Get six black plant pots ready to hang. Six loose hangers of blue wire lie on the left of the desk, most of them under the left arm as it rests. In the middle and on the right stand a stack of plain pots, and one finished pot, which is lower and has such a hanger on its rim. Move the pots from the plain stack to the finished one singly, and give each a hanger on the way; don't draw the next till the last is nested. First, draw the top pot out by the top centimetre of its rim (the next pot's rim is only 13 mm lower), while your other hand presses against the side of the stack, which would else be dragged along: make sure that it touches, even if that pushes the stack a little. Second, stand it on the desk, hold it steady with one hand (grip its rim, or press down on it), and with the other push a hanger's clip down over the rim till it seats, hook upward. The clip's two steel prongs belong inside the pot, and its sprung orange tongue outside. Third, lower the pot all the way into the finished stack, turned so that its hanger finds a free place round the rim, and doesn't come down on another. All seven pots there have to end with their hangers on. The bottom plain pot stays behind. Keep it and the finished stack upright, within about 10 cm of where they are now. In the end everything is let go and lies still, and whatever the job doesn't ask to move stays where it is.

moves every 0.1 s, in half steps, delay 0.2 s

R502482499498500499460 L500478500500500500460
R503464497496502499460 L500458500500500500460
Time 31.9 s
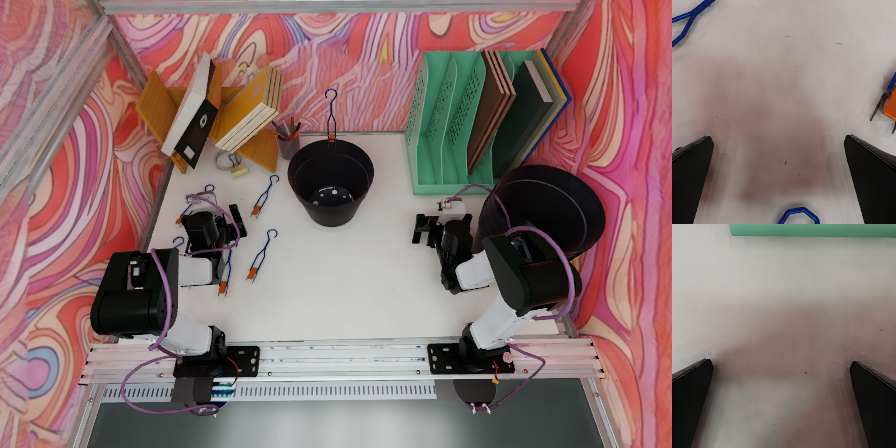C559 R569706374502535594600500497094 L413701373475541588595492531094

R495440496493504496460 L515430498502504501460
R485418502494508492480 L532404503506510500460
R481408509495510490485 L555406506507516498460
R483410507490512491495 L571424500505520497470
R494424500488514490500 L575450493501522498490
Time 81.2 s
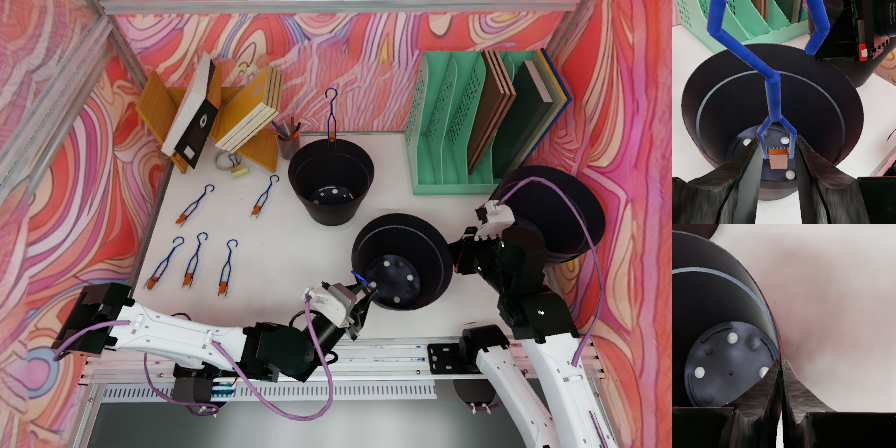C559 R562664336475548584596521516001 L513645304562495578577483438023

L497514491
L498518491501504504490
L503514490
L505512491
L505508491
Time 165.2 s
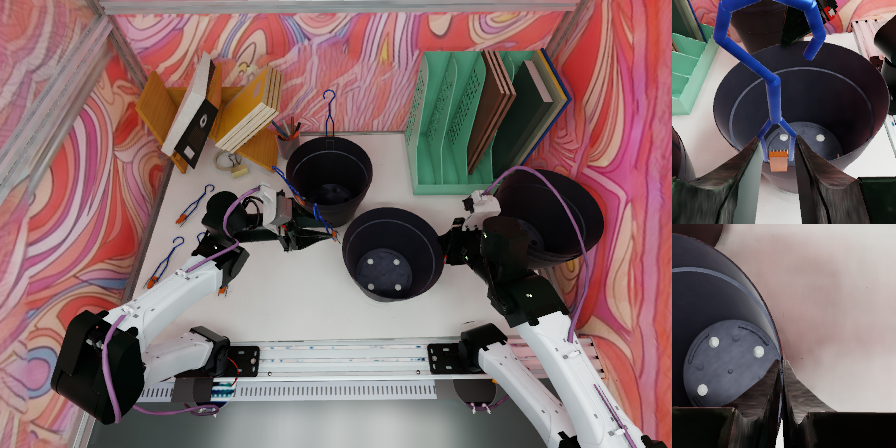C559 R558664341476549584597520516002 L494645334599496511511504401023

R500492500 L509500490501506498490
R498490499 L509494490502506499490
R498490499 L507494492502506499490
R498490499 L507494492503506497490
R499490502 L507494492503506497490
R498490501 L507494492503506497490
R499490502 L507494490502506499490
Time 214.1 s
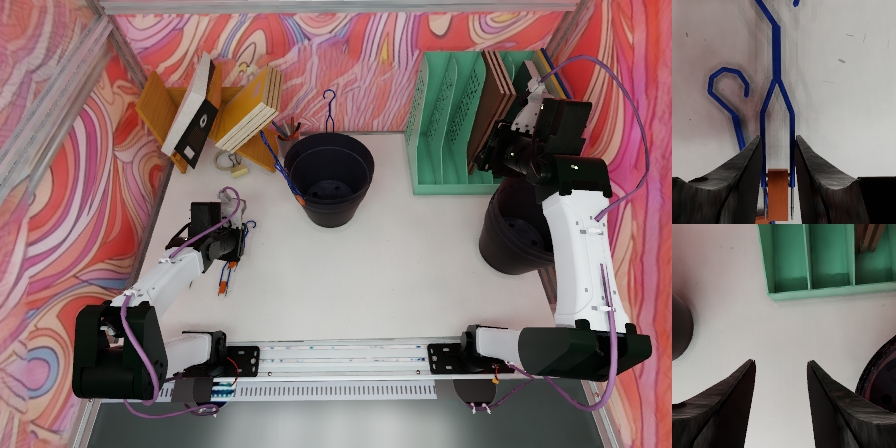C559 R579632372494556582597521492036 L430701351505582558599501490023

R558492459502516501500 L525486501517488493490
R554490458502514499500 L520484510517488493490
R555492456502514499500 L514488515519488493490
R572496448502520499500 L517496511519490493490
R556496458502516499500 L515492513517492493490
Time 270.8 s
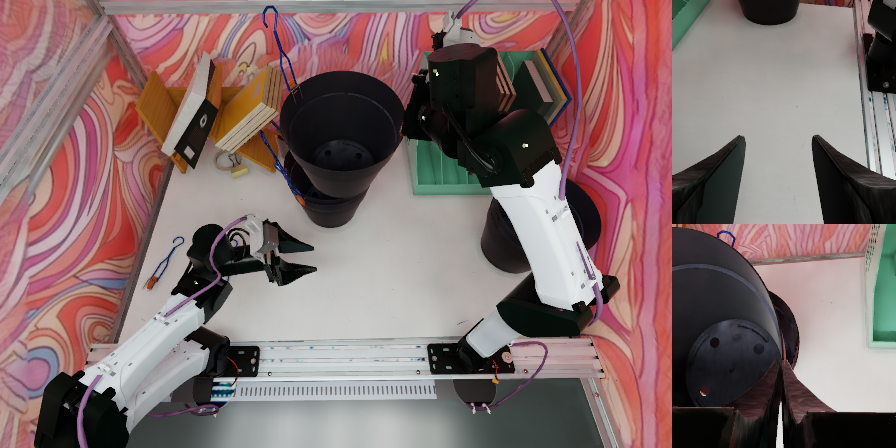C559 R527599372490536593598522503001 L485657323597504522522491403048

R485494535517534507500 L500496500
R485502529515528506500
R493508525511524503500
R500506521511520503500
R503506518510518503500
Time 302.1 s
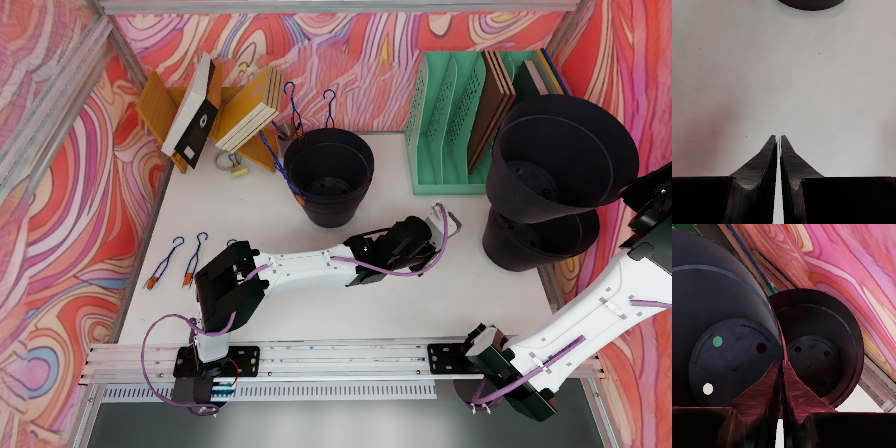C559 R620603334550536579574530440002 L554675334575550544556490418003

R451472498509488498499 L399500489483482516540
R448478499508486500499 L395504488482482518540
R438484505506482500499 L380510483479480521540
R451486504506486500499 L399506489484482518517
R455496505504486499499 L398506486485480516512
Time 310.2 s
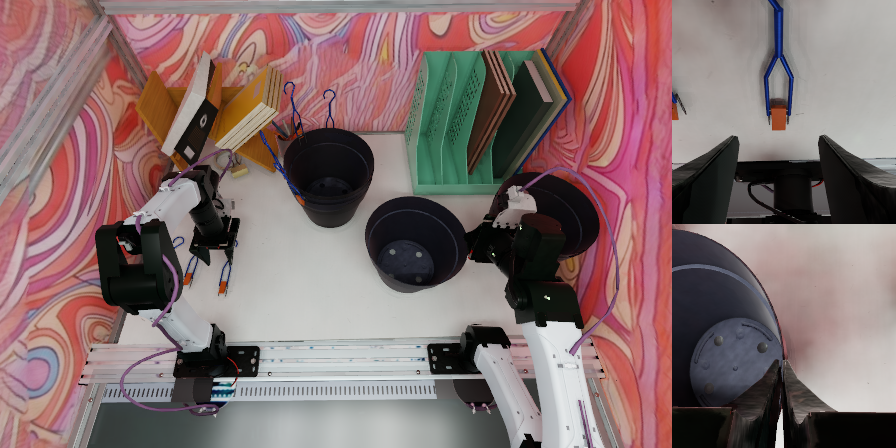C559 R572659341489549586598521501002 L421697340496599488600505507057

R504502501 L501508490492500500500
R502508501 L500520485485502500500
R500512500 L500530479479502500500
R500516500 L499540475475504501500
R501516498 L501540477477504499500
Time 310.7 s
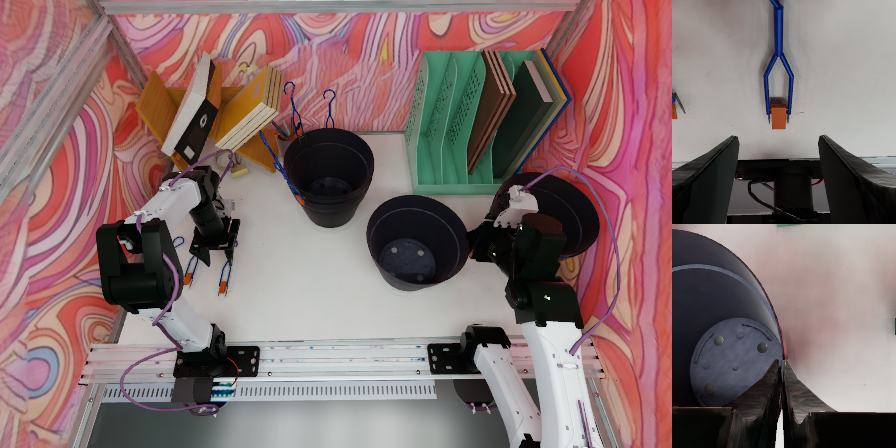C559 R573660341490548587598520500002 L421698339496599484600505506057

R499512498 L499538481483504501500
R499510498 L501534490489502501500
R500510500 L501532496
R498508499 L501526502
R498508499 L502526507
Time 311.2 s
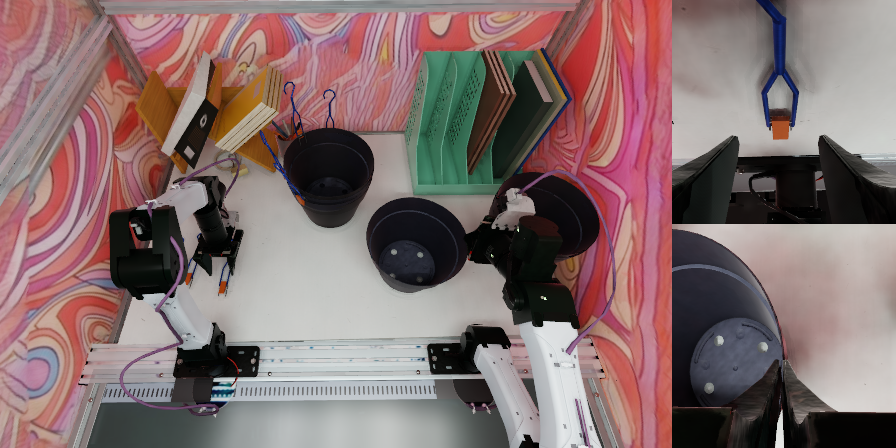C559 R573662341490549587598520500002 L420705335496596472600506505057

R499508498 L502524507
R499506498 L502522507
R499508498 L503520505
R499508498 L503520505
R499508498 L502522507
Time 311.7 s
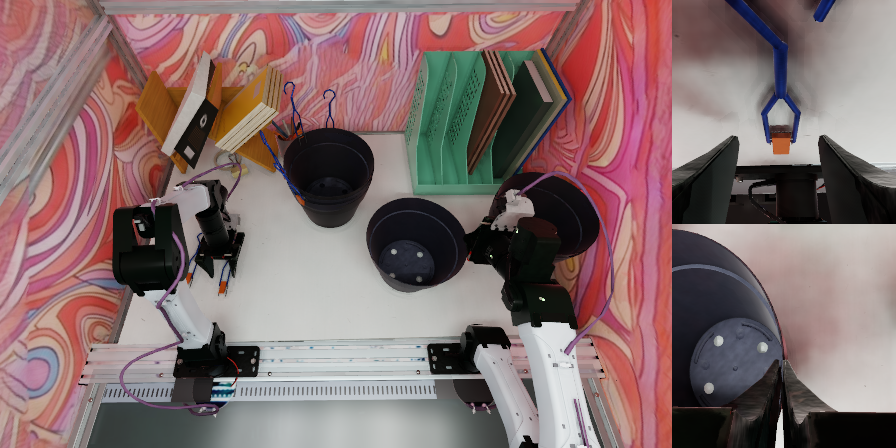C559 R573663341490548587598520500002 L420708336496596472600506505057

R499508498 L502524507502502501500
R499508496 L502520507
R499508496 L503514505
R499508496 L503510505
R499508496 L503508505
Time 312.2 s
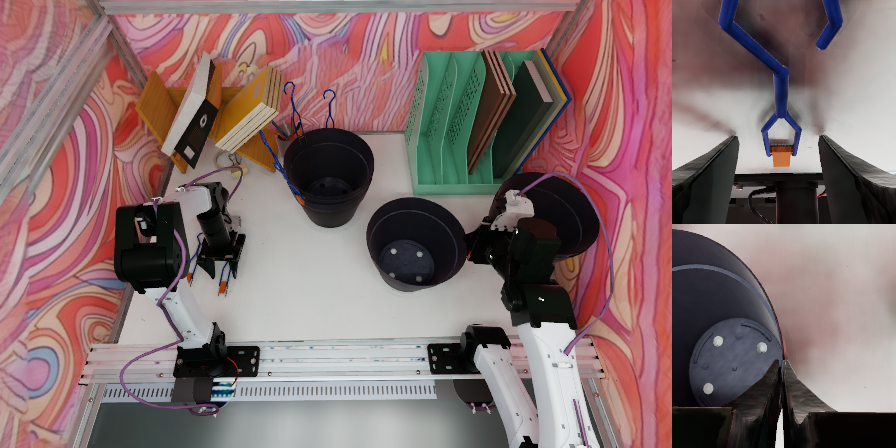C559 R573663341490548587598520500002 L420710336496596473600506505057

R499508498 L503508503
R499508498 L503506503
R499508496 L503506503
R499508498 L503506503
R499508498 L503506503
R499508498 L503506503
R499508498 L501506502
R499508496 L499506502
R499508496 L499506502
R499506496 L499506502
R499506496 L499506502
R499506496 L499506502
R499506496 L499506502
R499506496 L499506502
R499506496 L499506502
R499506496 L499506502
R499506498 L499506502
R499506498 L499506502
R499506498 L499506502
R499506498 L499506502
R499506498 L499506502
R499506498 L499502502500500500460
R499506498 L500500500500500500460
R499506498 L502500501501500498460
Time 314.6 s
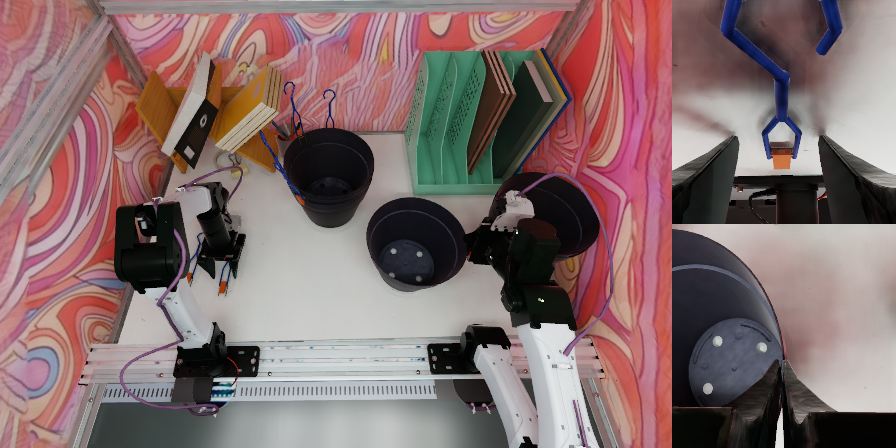C559 R573663341490547587598520500002 L420711336495596473600506505047

R499506498 L499500502502500501477
R499506498 L499500502502500501478
R499506498 L499500502502500501478
R499506498
R501506498
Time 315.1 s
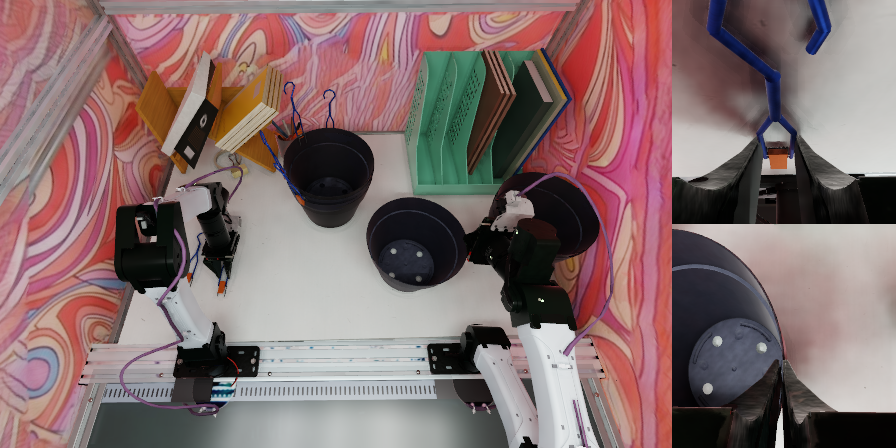C559 R573663341491548587598520499002 L420711336495596473600506505023

R501506498
R501506498
R499506498
R499504498
R499504498
R501504498
R501504498
R501504498
R499504498
R499504498
R499504498
R499504498
R499504498
R499502498
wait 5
L501476498
L501454496498500499490
R498498499 L510426495502498499490
R499496502 L521400494507498498490
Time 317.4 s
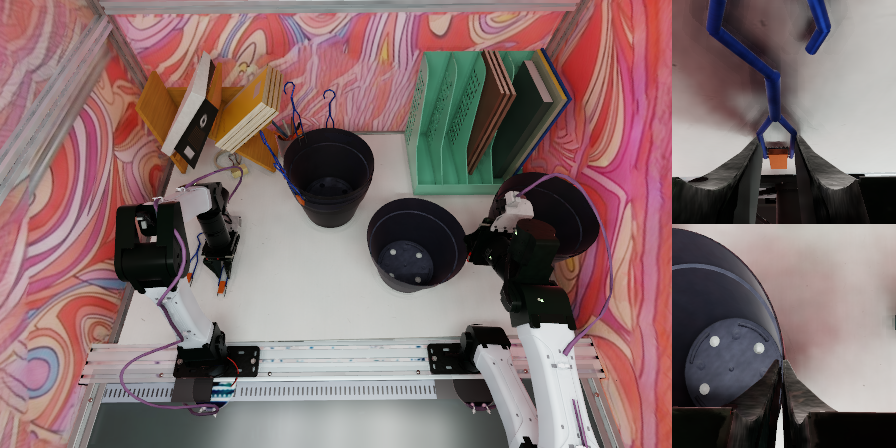C559 R573664341491549587598520499002 L420711336495596473600506505023

R501496502 L521402500509498497490
R501494504 L539398501520498496490
R501494504 L553404497525496493490
R501494504 L561410493526496491490
R501494504 L573410495531496488490
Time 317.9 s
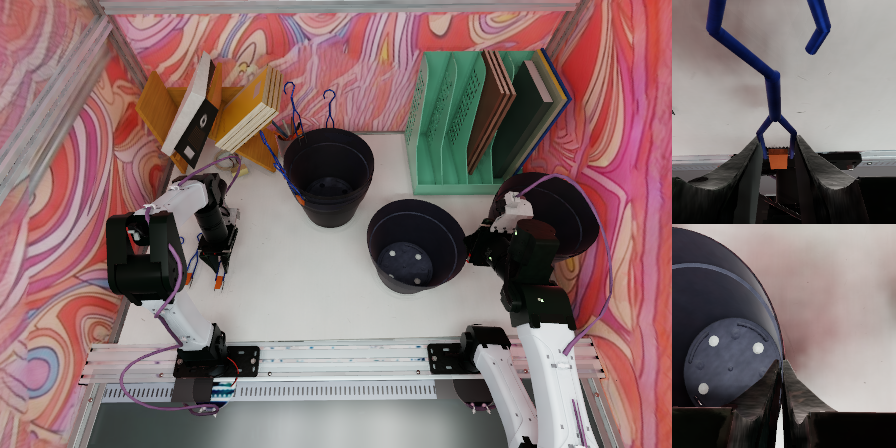C559 R573664341491549587598520499002 L423699336494598479600506502023

R501494504 L579416494534494485490
R501494504 L575428495532494484490
R501494504 L579428494536494484490
R501494504 L581432493539494482490
R501494504 L574442491532494483490
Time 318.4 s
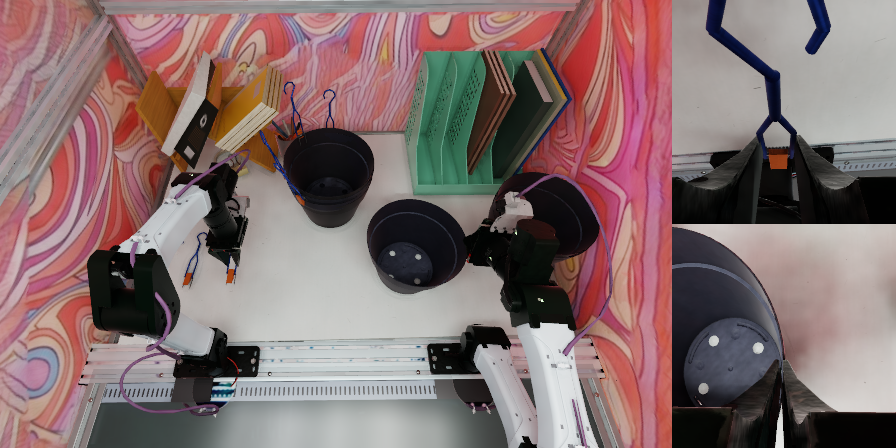C559 R573664341491549586598520499002 L435686336498600501600502500023

R501494504 L577442494535494481490
R501494504 L580442499539494480490
R501492504 L571450500535494481490
R501494504 L575446499540494478490
R501494504 L574442503542492477490
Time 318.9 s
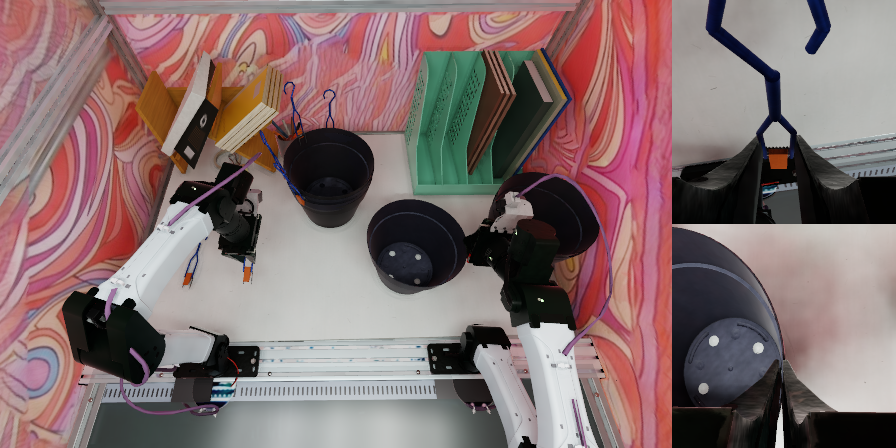C559 R573664341490549586598520499002 L449676333506598521600495495023

R501492504 L563450506537492480490
R501494504 L571442507542494477490
R501494504 L572438511545492476490
R501492504 L564446511540492478490
R501492504 L571438509543494473490
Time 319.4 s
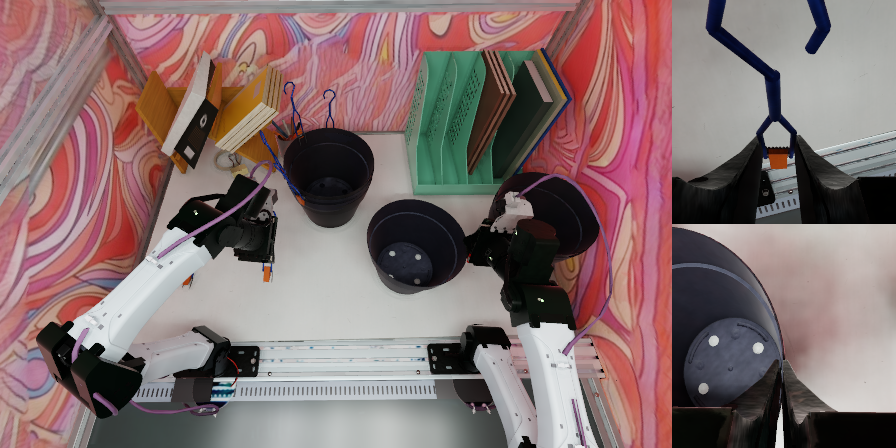C559 R573664341490549586598520499002 L461669331515591540599488491023

R501492504 L571434513545492469490
R501492504 L561440514540492472490
R501492504 L570430510543494469490
R499492504 L571424513545494468490
R499492504 L561432512540492470490
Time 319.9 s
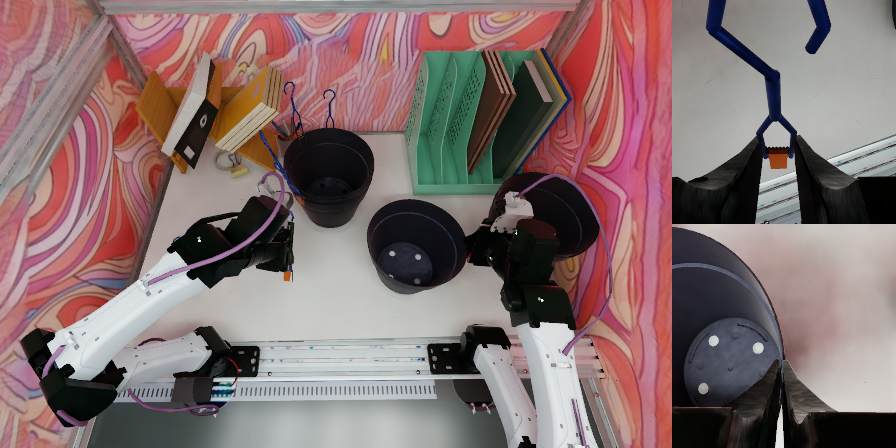C559 R573664341490550586598521499002 L473662328525579556597481483023

R501492504 L569426508543494467490
R501492502 L568420510546492464490
R501492502 L560426509541492466490
R499492502 L566418503542494464490
R499492502 L567410505545494461490
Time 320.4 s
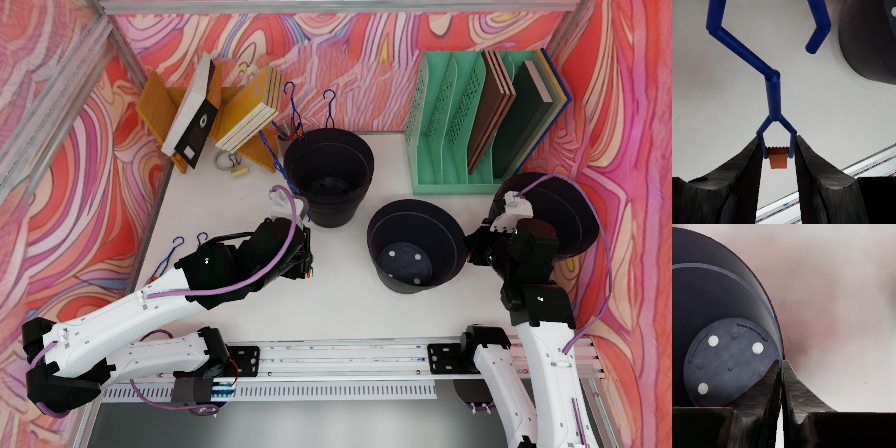C559 R573665341490550586598520499002 L485656325536563569593478472023

R501492502 L559416505540492464490
R501492502 L565416499540494464490
R499492502 L566410497542492463490
R499492502 L559420497539494468490
R501492502 L566422490538494470490
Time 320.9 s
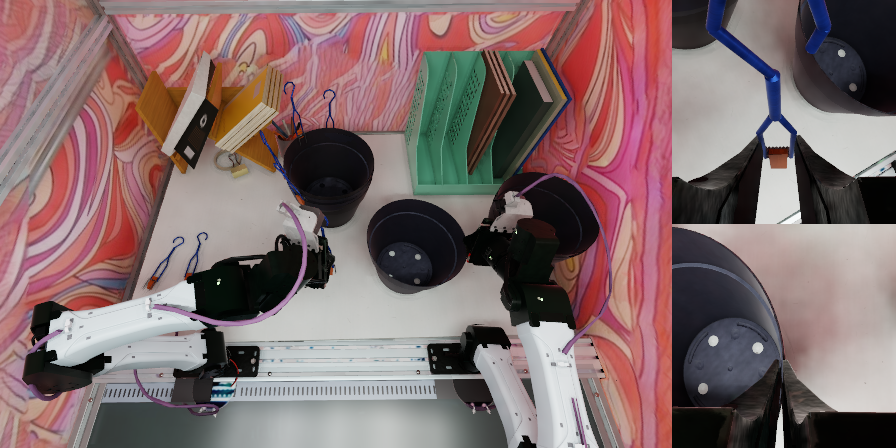C559 R573665341490550586598520499002 L496648322544541580590472465023

R501492502 L566418490541492468490
R499492502 L560420489538492470490
R499492502 L565424480538494472490
R501492502 L563422477538492472490
R501492502 L551426482531492472490
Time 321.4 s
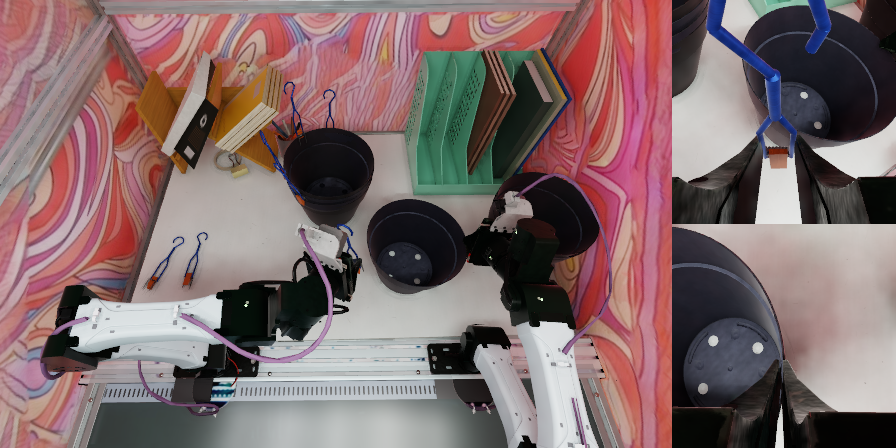C559 R573665341490550586598520499002 L509642317548520585586473457023

R501492502 L557444477530494476490
R499492502 L556454479529492479490
R499492502 L545456482522494482490
R499492502 L541478483516498488490
R501492502 L527484493511498491490
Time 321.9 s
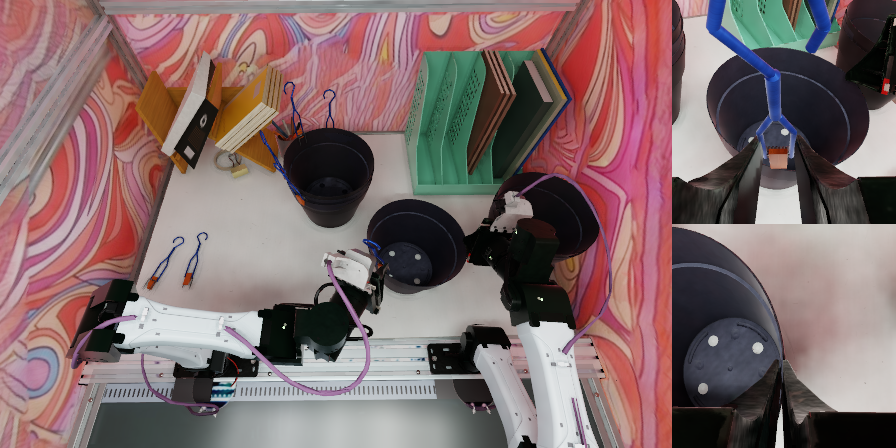C559 R573665341490550586598520499002 L522640312548501588586479453023

R501492502 L525492495509498492490
R501492502 L521496494506500493490
R499492502 L517500493504502495490
R499492502 L512496495502502494490
R501492502 L509498497499502496490
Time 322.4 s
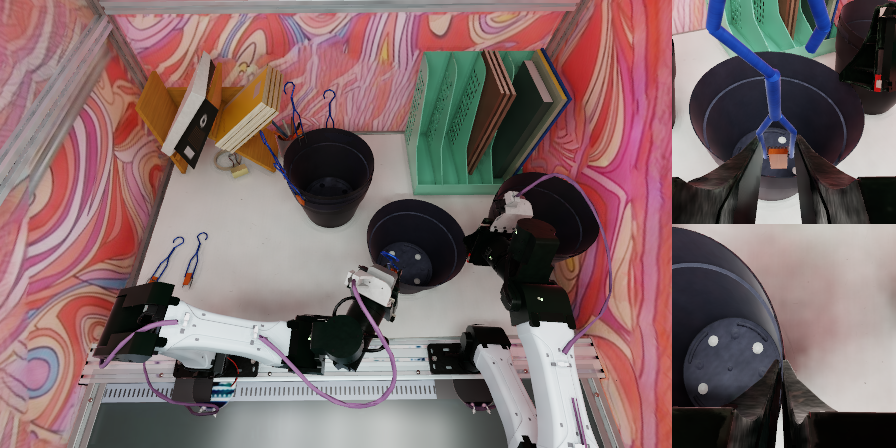C559 R573665341490550586598520499002 L526643312546497589587483454023

R501492502 L509500497
R501492502 L509500498499502498490
R501492502 L509500498
R501492502 L509500498499502498490
R499492502 L509502498
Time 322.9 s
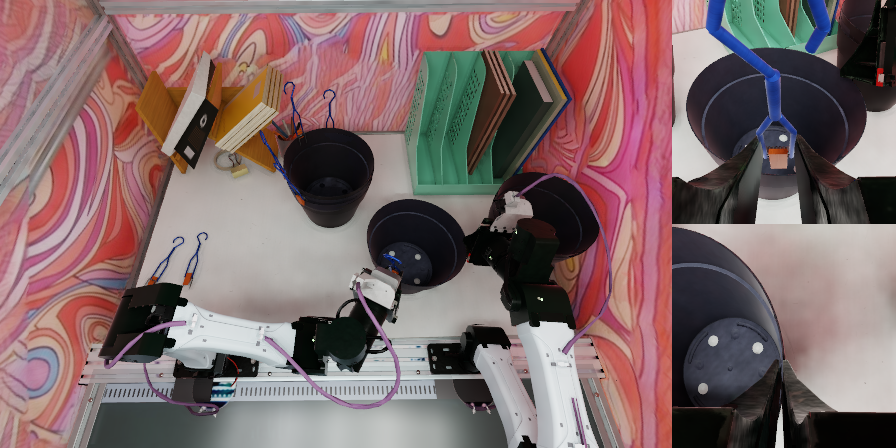C559 R573665341490550586598520499002 L527645312546497589587485454023

R501492502 L508502500501500498490
R501492502 L508502500
R501492502 L506498500
R499492502 L504492499
R499492502 L502484499500502492490
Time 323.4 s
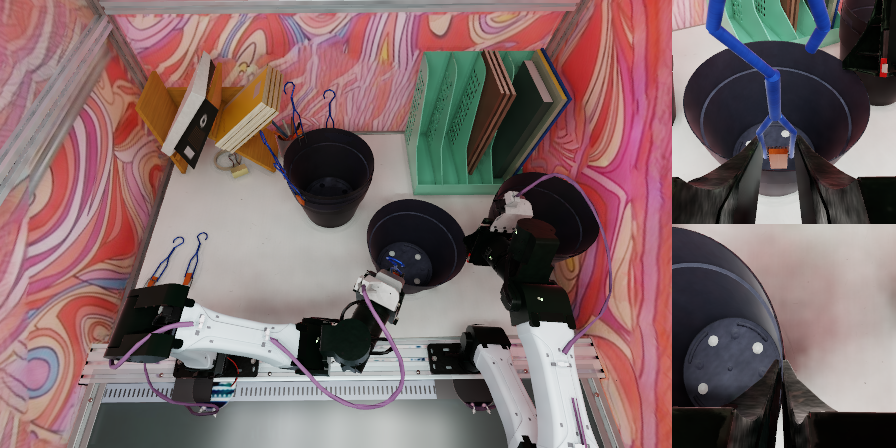C559 R573665341490550586598520499002 L528648312546499589588488454023

R501492502 L504482499498502491490
R501492502 L504484499498502491490
R501492502 L504484499498502491490
R501492502 L505482497498502493490
R501492502 L505484497500502494490
R501492502 L505484497500502494490
R499492502 L505482497498502491490
R499492502 L505482497498502491490
R501492502 L505482497498502491490
R501492502 L504482499498502491490
R501492502 L504482499498502491490
R501492502 L504482499498502491490
R501492502 L505482497498502491490
R499492502 L505482497500502492490
R499492502 L505482497500502492490
R501492502 L503482497498502491490
R501492502 L502484499498502493490
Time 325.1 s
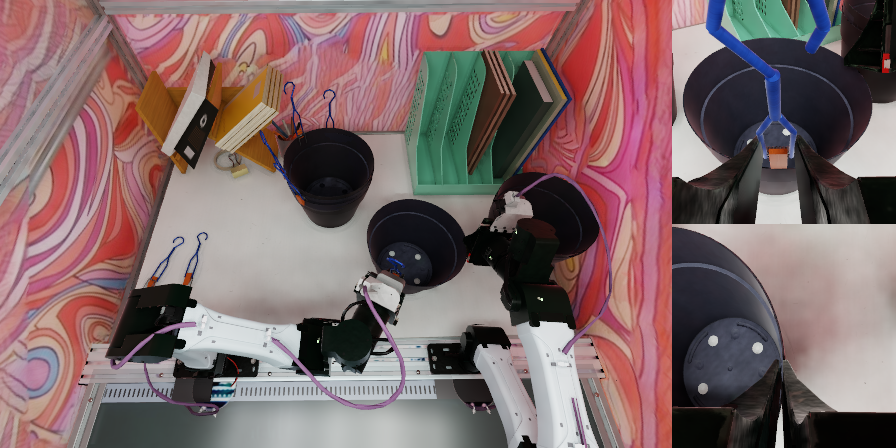C559 R573665341490550586598520499002 L528648312546499589588488454023

R501492502 L502484499500502494490
R499492502 L502484499500502494490
R501492502 L502484499500502494490
R501492502 L502484499500502494490
R501492502 L502484499498502493490
R499492502 L502484499498500493490
R501492502 L502484499500500494490
R501492502 L502484499500502494490
R501492502 L502484499500502494490
R499492502 L502484499500502494490
R499492502 L502484499500502494490
R501492502 L502484499498502493490
R501492502 L502484499498502493490
R501492502 L502484499500502494490
R501492502 L502484499500502494490
R501492502 L502484499500502494490
R501492502 L503484497498502493490
R499492502 L503484497498502493490
R501492502 L503484497500502494490
R501492502 L502484499500500494490
R501492502 L502484499500500494490
R499492502 L502484499498500493490
R499492502 L502486499500502494490
R501492502 L504486499500502494490
R501492502 L505486497500502494490
R501492502 L505488497500502494490
R501492502 L505488497500502494490
R501492502 L506492500499502496490
R501492502 L508498500
R499492502 L508502502499500498490
R501492502 L510506501500500500490
R499492502 L510508501
R501492502 L510508501500500500490
R499492502 L510508503500500500490
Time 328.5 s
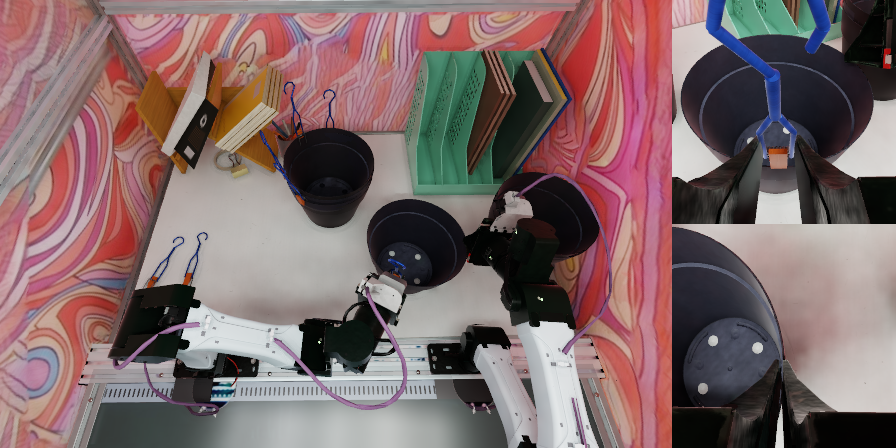C559 R573665341490550586598520499002 L529650312546500589588490454023

R501492502 L510508503
R501492502 L511508505500500500490
R501492502 L510510507
R499492502 L508512507499500502490
R501492502 L507516506499500504490
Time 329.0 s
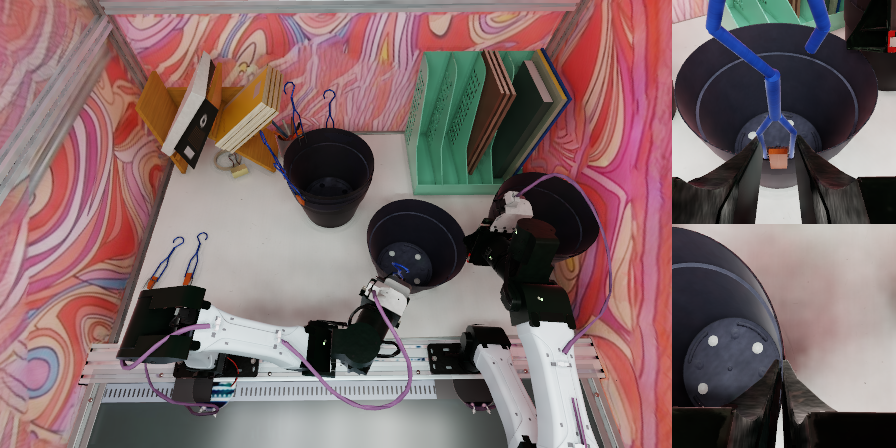C559 R573665341490550586598520499002 L530654312546501589589493454023

R501492502 L502530507499500510490
R501492502 L498546508499500516490
R499492502 L498548508499500516490
R499492502 L493562508499500523490
R501492502 L491572510500498527490
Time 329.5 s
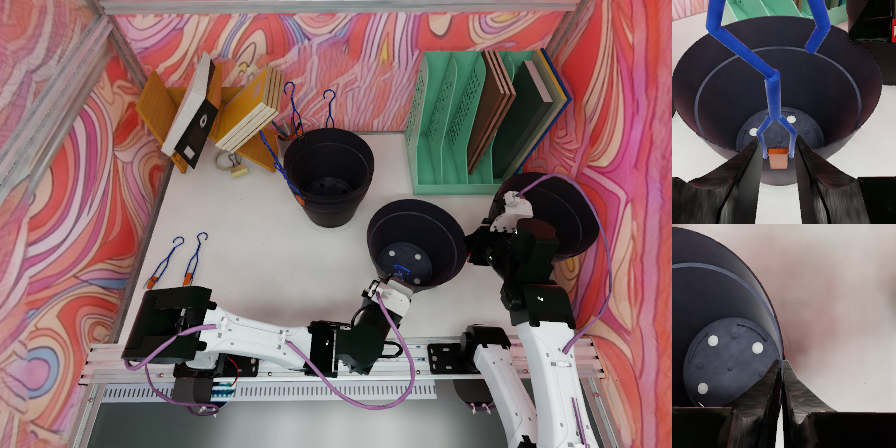C559 R573665341490550586598520499002 L530656312546502589589495454023

R501492502 L488580511502498530490
R501492502 L486586511500498534490
R499492502 L486584511500500534490
R501494502 L485576508500500534490
R501494502 L485582508500500535490
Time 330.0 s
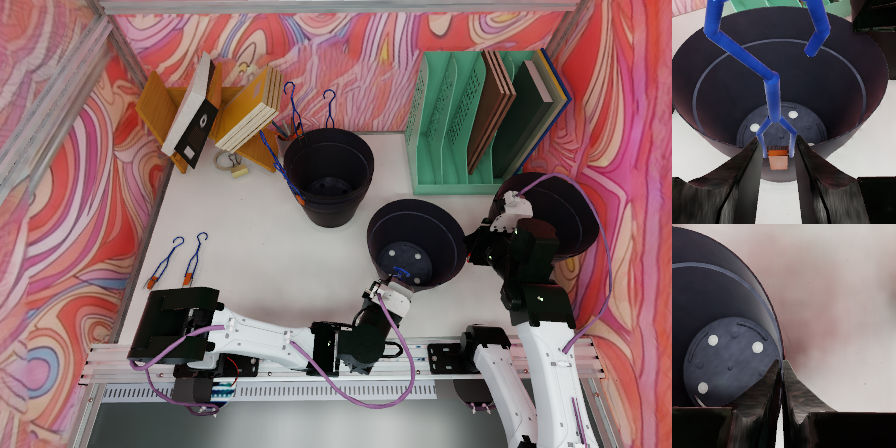C559 R573664341490549586598520500002 L531659312545502589589496455023

R502494501 L483586509501500538490
R501494502 L481592509500500542490
R501494502 L480594511500500542490
R501492502 L480594511500498542490
R499494502 L480594511500498542490
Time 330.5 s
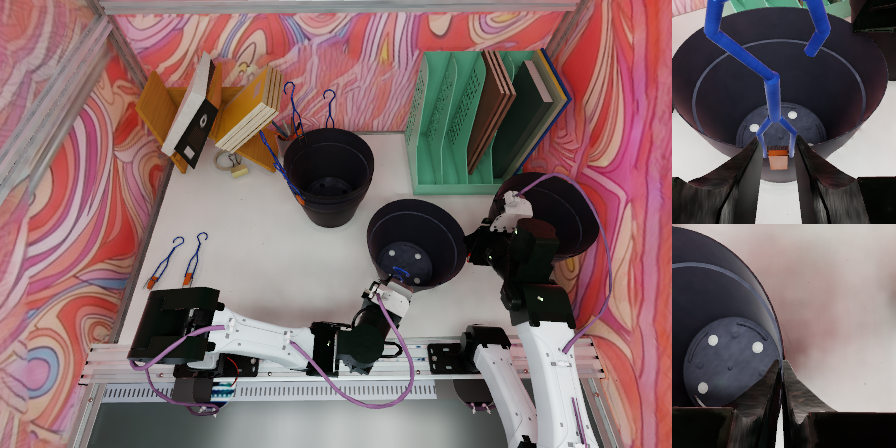C559 R573664341490549586598520500002 L530659312545502589589495455023

R499492502 L481594509500500542490
R501494502 L481594509500500542490
R504492501 L481594509500500542490
R502494501 L480594511500498542490
R499494502 L480594511500498542490
R499494502 L480594511500498542490
R502494501 L481594509500500542490
R504494501 L481594509500500542490
R502494501 L481594509500500542490
R499494502 L480594511500498542490
R501492502 L480594511500498542490
R502494501 L480594511500498542490
R502492501 L481594509500500542490
R499494502 L481594509500500542490
R501494502 L481594509500500542490
R501492502 L480594511500498542490
R502494501 L480594511500498542490
R499492502 L480594511500498542490
R501494502 L481594509500500542490
R502492501 L481594509500500542490
R502492501 L481594509500500542490
R499492502 L480594511500498542490
R499492502 L480594511500498542490
R502494501 L480594511502500542490
R504494501 L481594509500500542490
R502494501 L485568508501500532490
R499492502 L490542505500500521490
R499492502 L495518503501500511490
R501492502 L500494500501500498490
R504492501 L500496500500500500526
R502494501 L500498500500500500526
R501492502 L502498501500500500524
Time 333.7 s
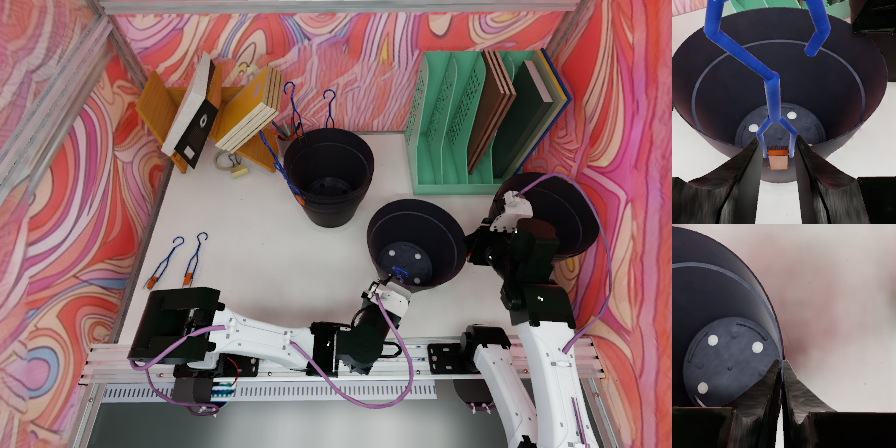C559 R573664341490550586598520500002 L530659312545502589589494455024

R499494502
R501492502
R501494502
R502492501
R499492502 L495496488500506500500
R499492502 L490494478499512502500
R502494501 L482490463499520502500
R502494501 L476480455500524500500
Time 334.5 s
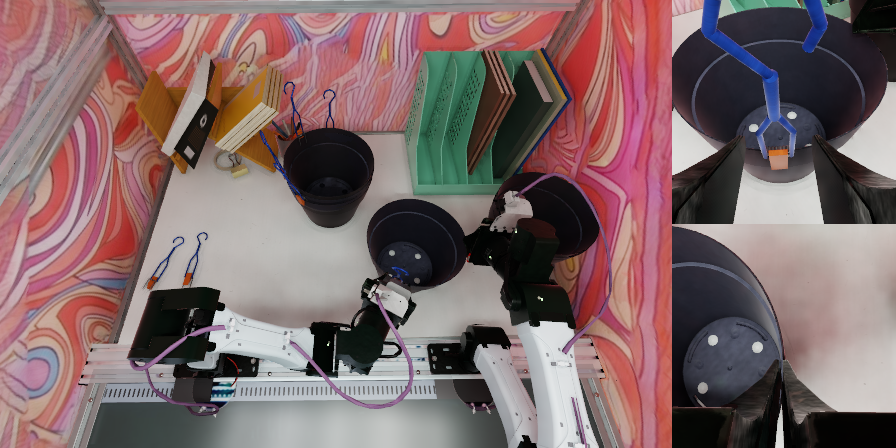C559 R573664341490550586598520500002 L530660312545502589589496455048

R502476501 L477466445500530494500
R500460500 L481464446498530493500
R498436499 L483472453499528496500
R496416499 L486478456501526498500
R494404500505498504499 L491486468501520498500
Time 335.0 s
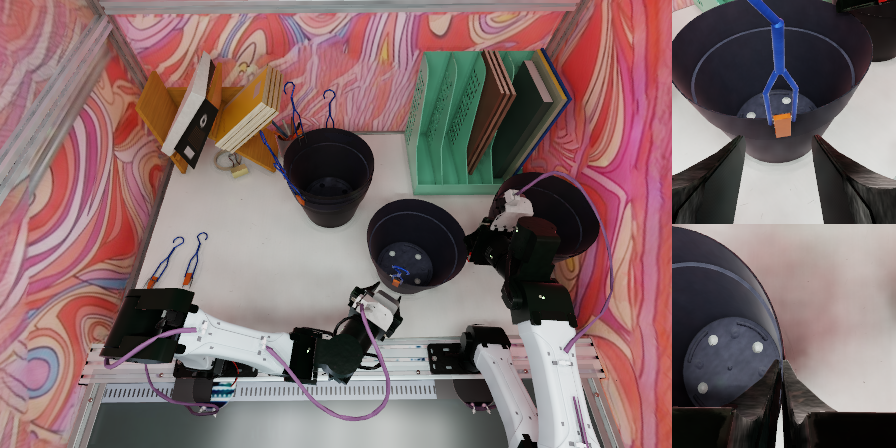C559 R573662341490550586598520500002 L525658305556503583583497444048

R490404499503496505499 L496490478501514498500
R490424499501496504499 L500490485501508498500
R484426499498492506499 L501488490499506498500
R479426500498490506499 L501488490499506498500
R474412503500486506499 L501488490499506498500
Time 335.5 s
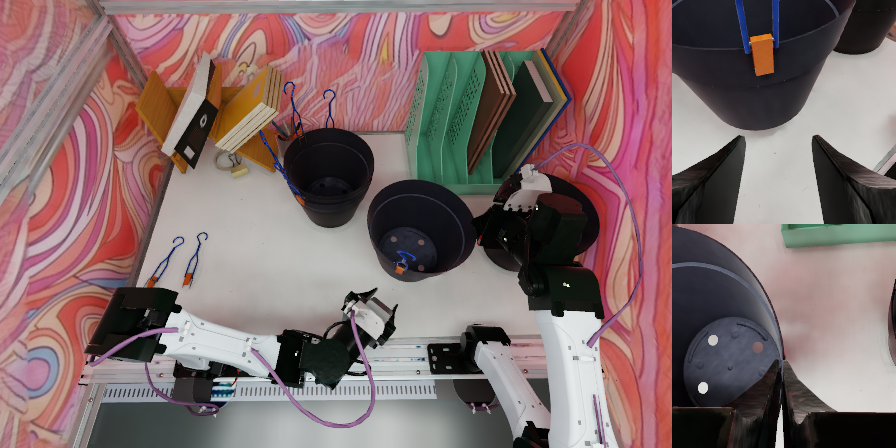C559 R572645343488548587598521502002 L523657302561503579579497439048

R471404508504484507499 L501484490499506496500
R468406509504482507499 L503482490500506494500
R464410508503480509499 L503482490498506493500
R470436502502484507499 L503482490498506493500
R467436505502484509499 L503482490498506493500
